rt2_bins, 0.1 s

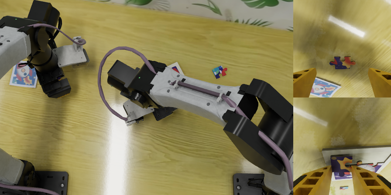R 226 -40 22, 20 -22 -95, 89 45 9, 29. L 288 255 34, -1 0 -100, -91 -41 1, 84. Camera -6 -9 857, 27 2 -96, 1 -100 -2

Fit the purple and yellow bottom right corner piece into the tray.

0 127 129 128 128 128 128 194 128 128 128 128 128 128 27
